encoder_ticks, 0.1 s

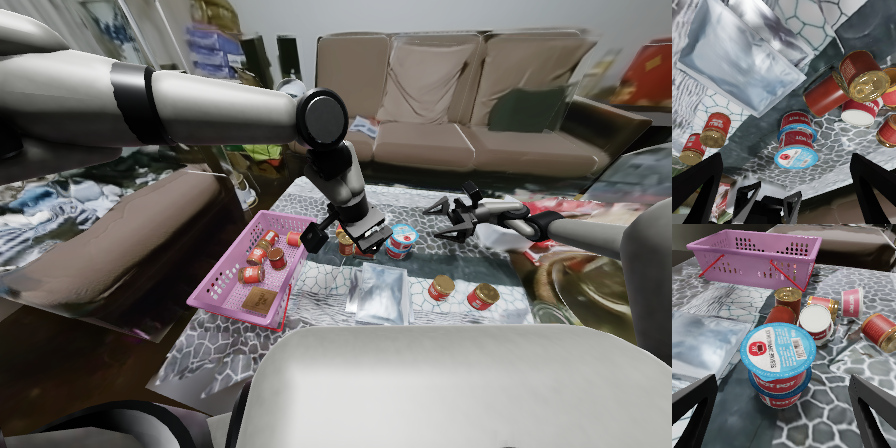R joints -35 69 -50 -83 57 -32 -79, 460 -219 130, -1 96 -27, 100 1 2, 89. L joints -90 49 -77 -126 -75 -60 -18, 344 3 207, 16 -26 -95, 86 50 0, 89. Torso joints 240. Base. Camera 67 55 516, 71 1 -70, 0 -100 -2
1655,2836,1475,1099,2699,1688,1147,89,1028,2601,1172,609,1198,1370,1843,89,240,0,0,2048

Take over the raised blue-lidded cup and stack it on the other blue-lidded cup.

1655,2836,1475,1099,2700,1690,1143,90,1028,2601,1172,609,1198,1370,1843,90,240,0,0,2048
